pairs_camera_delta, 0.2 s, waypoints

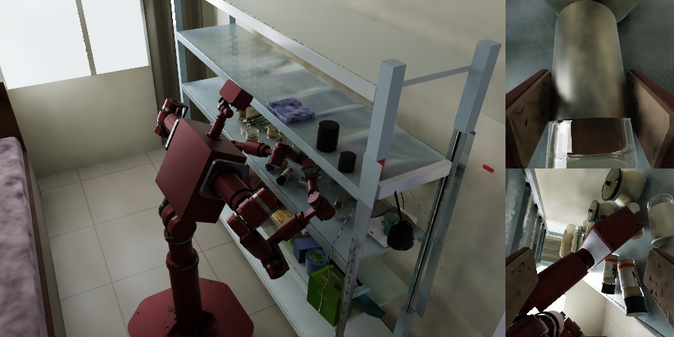R 247 -2 1930, 5 -41 91, 26 88 39, 64. L 268 -10 2176, 49 30 82, 72 40 -58, 40. Base. Camera 1245, 0 -83 -56

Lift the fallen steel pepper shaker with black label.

R: position x=+0 y=+0 z=+0 grip=-1 | L: position x=+0 y=+0 z=+0 grip=-13
